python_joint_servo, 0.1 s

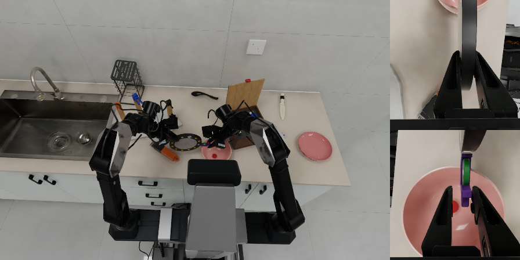R joints 33 133 -99 42 30 -60, 332 -28 123, -7 55 -83, 99 12 0, 19. L joints -18 107 -73 31 -39 57, 314 130 200, 9 -69 -71, -99 -12 0, 11. Camera -172 47 1051, 53 0 -85, 2 -100 2
right.servo_j([0.575, 2.328, -1.733, 0.741, 0.520, -1.054])
right.gripper.move(0.019)
left.servo_j([-0.321, 1.876, -1.270, 0.535, -0.684, 0.991])
left.gripper.move(0.011)

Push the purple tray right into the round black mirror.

right.servo_j([0.569, 2.312, -1.706, 0.715, 0.522, -1.052])
right.gripper.move(0.000)
left.servo_j([-0.321, 1.876, -1.271, 0.533, -0.684, 0.991])
left.gripper.move(0.000)
